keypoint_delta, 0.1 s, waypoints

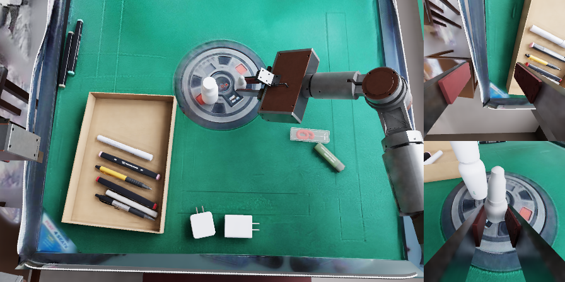R 60 722 308, -75 61 26, 33 1 94, 24. L -394 633 126, 0 100 0, 100 0 -3, 60. Camera 763, -2 97 24, 100 2 0

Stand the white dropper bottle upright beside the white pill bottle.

R499510501510503523494502477 L500501499503500502494499502
